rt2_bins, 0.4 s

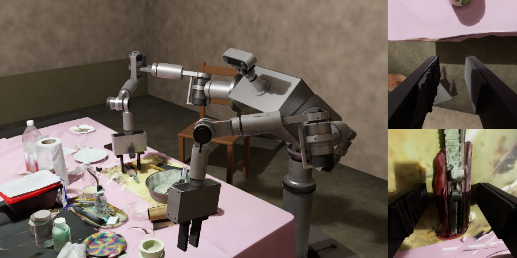R 650 -397 22, 0 1 -100, 99 -14 0, 62. L 825 428 181, 17 4 -98, -96 -22 -17, 30. Base. Camera 1319 1308 866, -47 -81 -34, -86 50 0

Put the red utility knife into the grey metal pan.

0 128 128 127 128 128 128 54 128 128 128 128 128 128 154 128 128 128
